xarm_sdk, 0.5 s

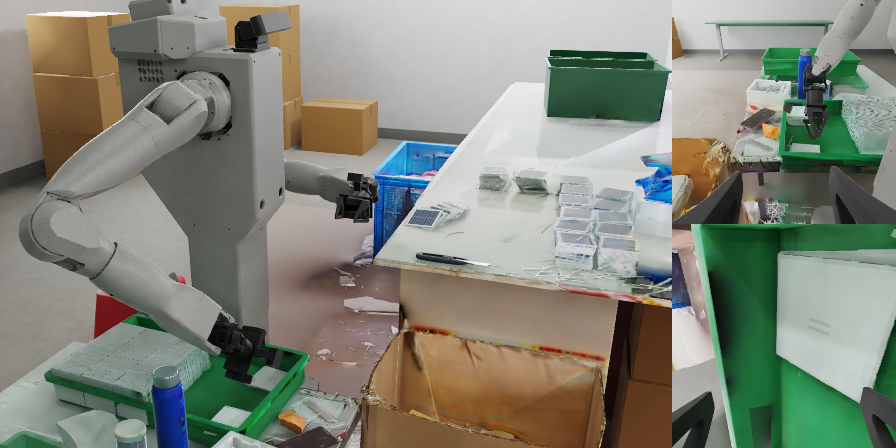R 195 -252 -184, 5 71 -70, -4 -70 -71, 89. L 297 149 77, -1 -100 -8, -100 1 1, 53. Camera 912 -1659 753, -32 88 -34, 94 34 0
right.set_servo_cartesian([195.2, -252.4, -184.3, -134.8, -0.2, -3.8])
right.set_gripper_position(843)
left.set_servo_cartesian([296.6, 149.0, 76.9, 172.4, -85.4, -83.0])
left.set_gripper_position(499)

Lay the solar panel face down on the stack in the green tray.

right.set_servo_cartesian([190.3, -282.3, -184.0, -135.2, 0.4, -4.0])
right.set_gripper_position(850)
left.set_servo_cartesian([296.9, 149.0, 76.6, 172.5, -85.3, -83.1])
left.set_gripper_position(510)
